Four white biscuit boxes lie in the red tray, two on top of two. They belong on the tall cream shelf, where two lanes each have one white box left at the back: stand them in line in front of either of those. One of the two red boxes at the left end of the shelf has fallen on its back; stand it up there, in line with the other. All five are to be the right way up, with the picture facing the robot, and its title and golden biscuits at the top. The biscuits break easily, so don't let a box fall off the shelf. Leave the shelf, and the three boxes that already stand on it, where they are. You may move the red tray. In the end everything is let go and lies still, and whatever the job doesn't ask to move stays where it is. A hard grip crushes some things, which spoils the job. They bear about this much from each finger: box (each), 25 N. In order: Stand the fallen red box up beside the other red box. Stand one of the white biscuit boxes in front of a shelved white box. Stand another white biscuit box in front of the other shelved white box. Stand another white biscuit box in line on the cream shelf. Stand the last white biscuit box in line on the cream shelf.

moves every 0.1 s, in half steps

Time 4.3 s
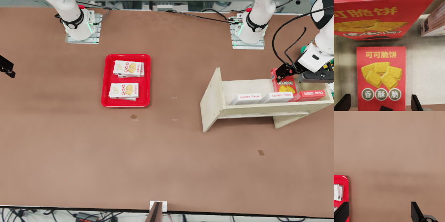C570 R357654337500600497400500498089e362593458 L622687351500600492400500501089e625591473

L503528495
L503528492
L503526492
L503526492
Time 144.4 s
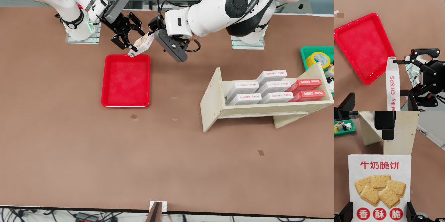C570 R473674386571562467458499409076e362593490 L486658378444578528432437538080e607597446

R508498472504506505500 L475514510506494501500
R508500472502506504500 L475512510506494501500
R508500472504506505500 L475512510506496501500
R508502472504506505500 L476512511506496501500
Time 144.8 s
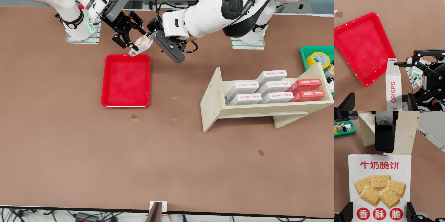C570 R474672386571562466458499409076e362593491 L484661379444578528432437538080e606598446

R509502470505506503500 L476512511506496501500
R507506474505506503500 L479508508506494501500
R504510474505504503500 L482504505506494501500
R503514476504504505500 L485500505506496501500
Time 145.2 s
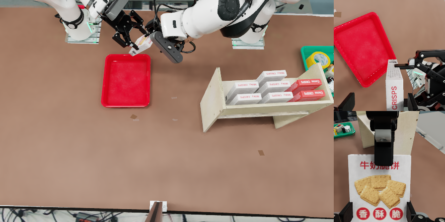C570 R475670385571562466457499410076e362593491 L483662380443578528432437538080e606598445

R503516476504504505500 L488498504509496501500
R503516476504504505500 L488496504509496501500
R503516476505504503500 L488496504506496501500
R503514476505504503500 L492496502
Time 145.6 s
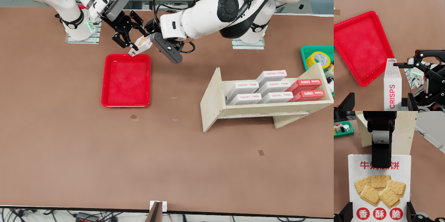C570 R475671384570563466456499410076e363593490 L482663380443577529432436535080e606598445

R506514480 L493496500
R505510484 L497496498
R505504492 L498496496
L498496496
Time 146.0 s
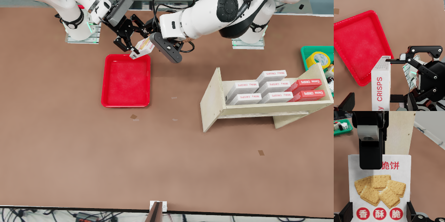C570 R476673382569564467456501410076e365592487 L482662381442576529432436534080e605598445

R497494501 L498498496
R495494504
R495496504
R496496507
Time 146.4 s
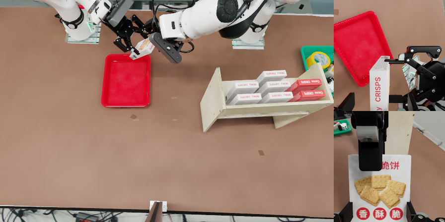C570 R476673381569564466455501411076e365592486 L481662380442576529432435534080e605598445

R496496507
R497498508
R497498508
R496498507
R494498506
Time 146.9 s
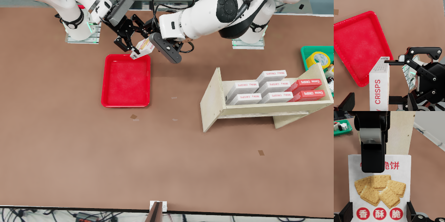C570 R476672382569564466456500410076e365592486 L481662380442576529432435534080e605598445

R492498505
R492500505
R494500506
R495502504
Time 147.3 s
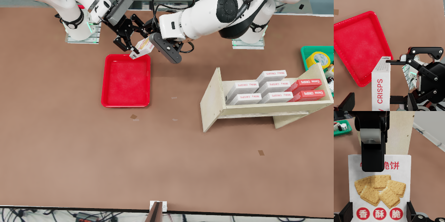C570 R476672382569564466455500411076e364592487 L481662380442576529432435534080e605598445

R498502503
hold
hold
hold
hold
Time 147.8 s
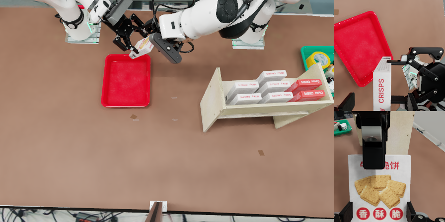C570 R475672382569564466455500411076e364593487 L481662380442576529432435534080e605598445

L502500501500500500460
L502500501500500500460
L502500501500500500460
L502500501500500500460
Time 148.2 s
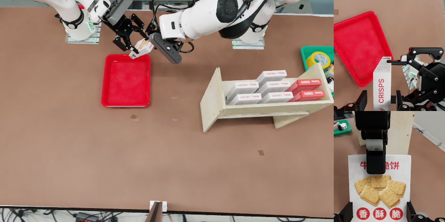C570 R475672382569564466455500411076e364593487 L481662380442576529432435534042e605598445

L502500501500500500474
L502500501500500500484
hold
hold
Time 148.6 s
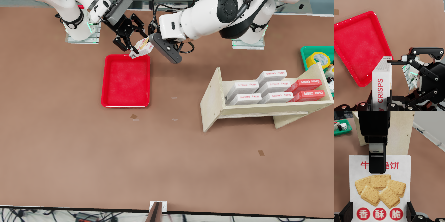C570 R475672382569564466455500411076e364593488 L481662380442576529432435534022e605598445

hold
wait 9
R502500501500500500514
R502500501500500500514
R502500501500500500513
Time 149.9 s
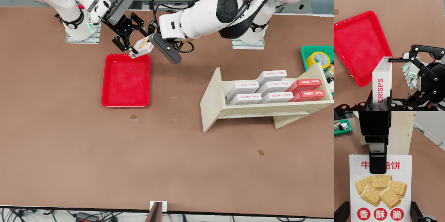C570 R475673383569564466456501410089e364593488 L481662380442576529432435534022e605598445

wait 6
R498500496
R491494499
R485486502
R473476509 L513482494497504498500
R463466514 L522464490495508497500
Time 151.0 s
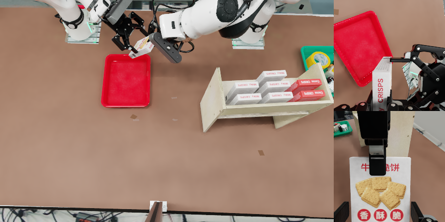C570 R475671383569563466455501411089e363593489 L482661380442576529432435534022e606598445

R448460522 L548454483488518493500
R436460531 L571448476483526489500
R440474528 L563462475483524489500
R439476530 L570478475481526488500
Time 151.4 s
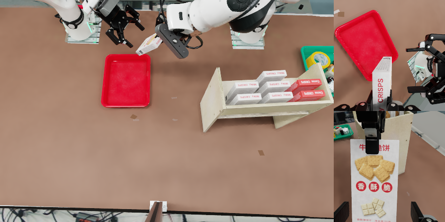C570 R471664385570562465455501411089e360595496 L490655379447580529433440544022e608597447

R440480531 L578496478481530486500
R445484527 L574504480482530487500
R442480525 L582504478481532486500
R441478527 L589504478478534486500
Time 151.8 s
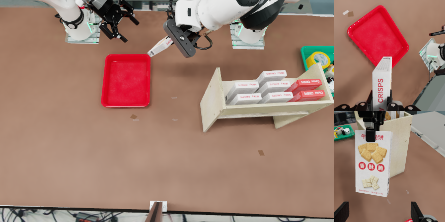C570 R466660387570563465455501411089e356597503 L501655378456585529437448557022e610596448

R442480525 L584502479478532486500
R444480526 L588502480478532486500
R444482526 L594504481477534483500
R447486524 L588506484479530485500
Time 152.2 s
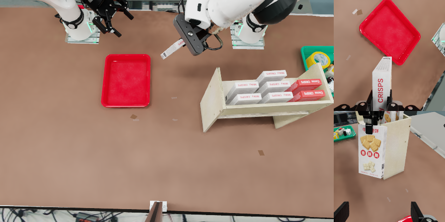C570 R461655390570562466455501411089e353600510 L513655375465590526444458571022e612595451

R451488521 L592508485479532485500
R454492521 L599510484477534483500
R459496517 L591510486479530485500
R465502514 L596508487479530485500
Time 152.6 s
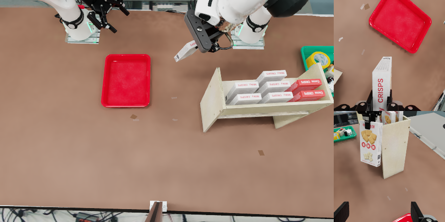C570 R458652391570562465455501411089e352603514 L525655374474594522453468582022e614594454

R470506510 L601508485479532485500
R476510508 L593508487481530486500
R477510507 L598506486479532485500
R480508506 L603506487477534483500
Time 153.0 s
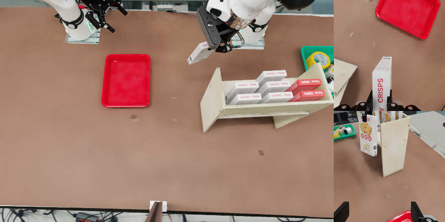C570 R456653392569564466455500411089e351604515 L538656372482597516464478591022e617593460

R485502505 L593506487479530485500
R492500505 L596506487477532483500
L601506483477534483500
L590506481476530485500
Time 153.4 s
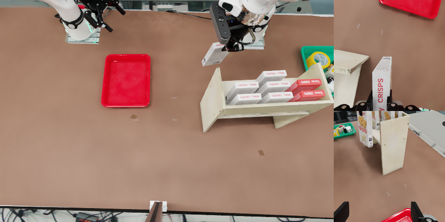C570 R454653393569564466455500411089e350605517 L551656371491599510477489597022e620592466

L588506465478530486500
R504500498 L586506453478530486500
R504500498 L582506445478528486500
R504500498 L561506425483520489500
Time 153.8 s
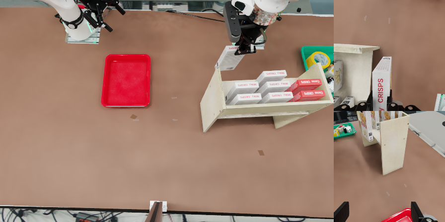C570 R454653393569564466455500411089e350605517 L562657367496600502489498599022e622591470

R504500498 L542506411486514492500
R504500498 L526504403490510494500
R504500498 L513504411494508494500
R504500498 L505508413496508495500
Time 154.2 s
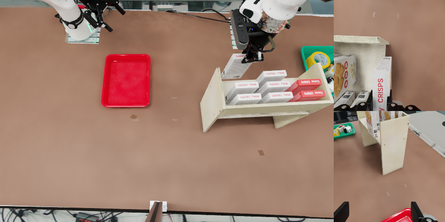C570 R454653393569564466455500411089e350605517 L567658359497600498492502600022e622592467

R504500498 L500508417496506495500
R504500498 L499508419496506495500
R504500498 L499506426497506493500
R504500498 L500504436497506493500
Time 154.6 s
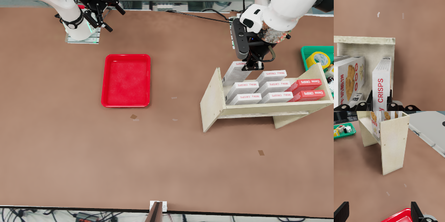C570 R454653393569564466455500411089e350605517 L567660352497600498492502600022e620592462

R504500498 L500506443497506493500
R504500498 L502508452496506495500
R504500498 L503510454496506495500
R504500498 L504510455496506495500
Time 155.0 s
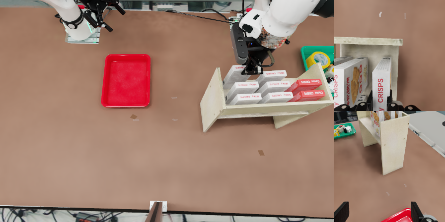C570 R454653393569564466455500411089e350605517 L567662349497600498492502600022e620592459

R504500498 L504512460496506495500
R504500498 L503514462496504495500
R504500498 L502510466496504495500
R504500498 L501508468496504495500
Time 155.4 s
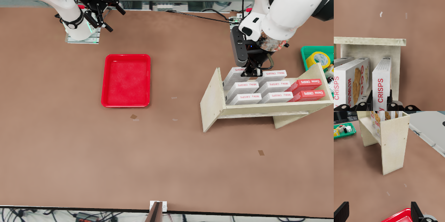C570 R455653393569564466455500411089e350605517 L567663348497600498492501600022e619592458

L503504469496504495500
L504504472496504495500
L504502472496504495500
L504504472496504495500
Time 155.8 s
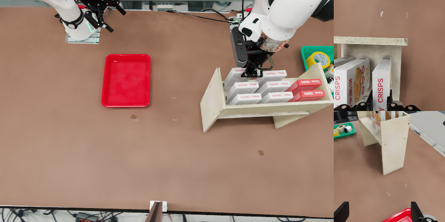C570 R455653393569564466455500410089e351605516 L567663348498600498492502600022e619593458

L503502473498504496500
L499502478
L498502485
L498502492
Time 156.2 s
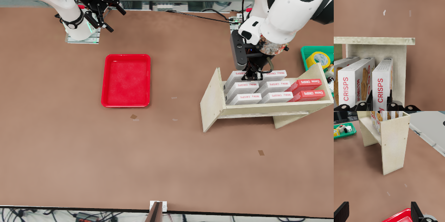C570 R455653393569564466455500410089e351605516 L567663344499600496494503600022e619593456

hold
hold
L499500506
L500500507
L500500507501500498507
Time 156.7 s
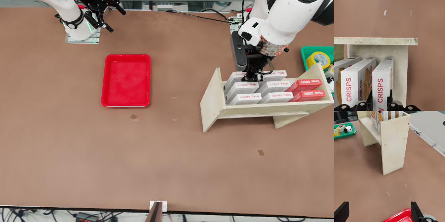C570 R455653393569564466455500410089e351605516 L567663344499600496494504600022e618593455

L500500507501500498507
L500500507501500498507
L501500506
L503500502
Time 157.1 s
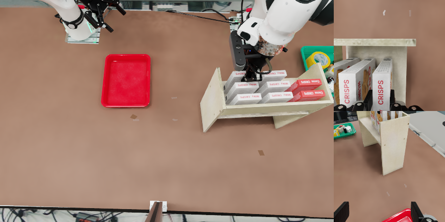C570 R455653393569564466455500411089e351605516 L567664344499600497495503600029e618593455

L503498502
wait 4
L501490503
L502484504
L501456506
L500432507
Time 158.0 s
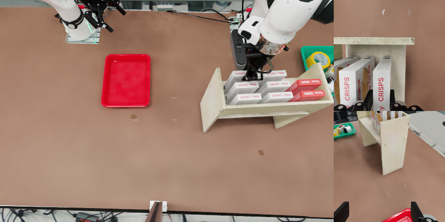C570 R455653393569564466455500411089e351605516 L567661345500600497495502600029e618593455

L500398504
L498374503
L497376501
L497390498
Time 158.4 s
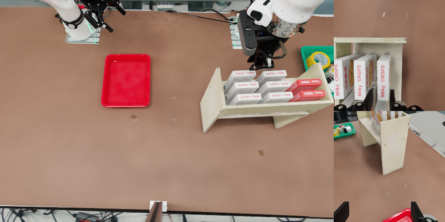C570 R455653393569564466455500411089e351605516 L568645346500600497495503600029e618593455

L494432494
L493470489
L491496487
L491506487
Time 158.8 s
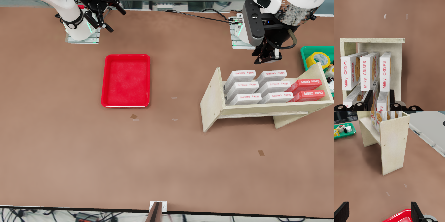C570 R455653393569564466455500411089e351605516 L568638346500600496495504600029e618593454

L494506491
L496500495
L499494502
L501492506
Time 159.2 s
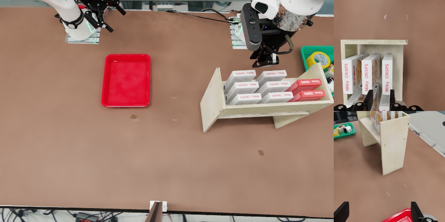C570 R455653393569564466455500411089e351605516 L567639345500600497495503600029e617594451

L501492506
L501496506
L503500507
L503500507
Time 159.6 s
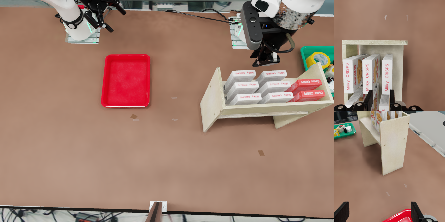C570 R455653393569564466455500411089e351605516 L567638345500600497494503600029e617594451

L504500505
L504502505
L502502504
L502502504
L502504504
L502504504
L502504504
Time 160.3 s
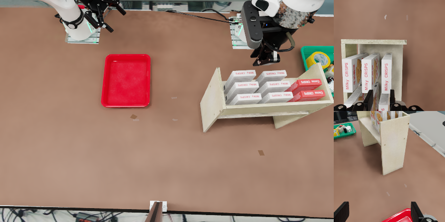C570 R455653393569564466455500411089e351605516 L567638345500600497494503600029e617594452

hold
hold
hold
L498500496
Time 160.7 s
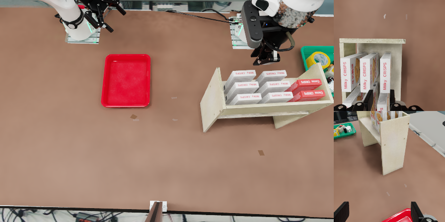C570 R455653393569564466455500411089e351605516 L568638346500600497494503600029e618594452

L498500496
L498500496
L498500496
L498500496
L498500496
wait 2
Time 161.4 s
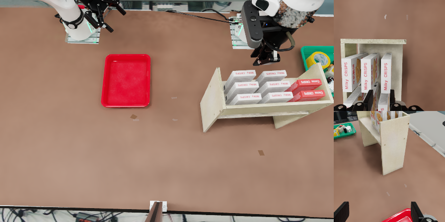C570 R455653393569564466455500411089e351605516 L567638345500600497494503600029e618594453

hold
hold
hold
hold
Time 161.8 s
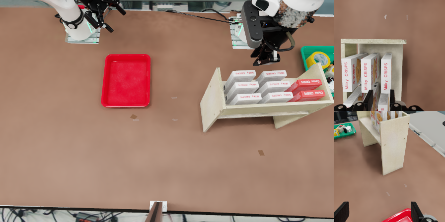C570 R455653393569564466455500411089e351605516 L567638345500600497494503600029e618594453

hold
hold
hold
hold
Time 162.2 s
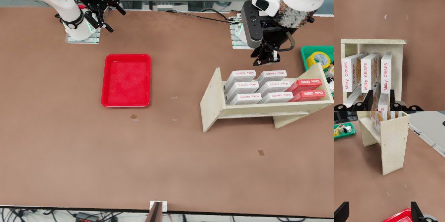C570 R455653393569564466455500411089e351605516 L567638345500600497494503600029e618594453

done
